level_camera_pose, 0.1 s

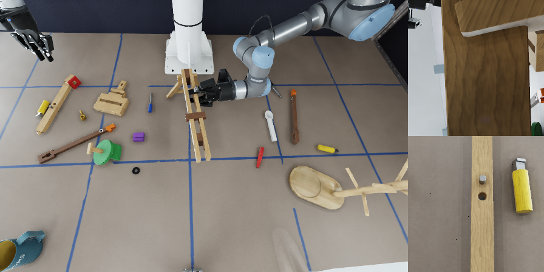R -622 532 579, -4 97 -25, -99 0 13, 34. L -24 553 425, -98 -2 -21, 0 99 -10, 45. Camera 703, 4 91 41, 100 -5 0
R345633395496597475401500513034 L494638356402498479500599490045

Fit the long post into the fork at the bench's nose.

R344646390496597475401499514034 L494638356402498479500599490005
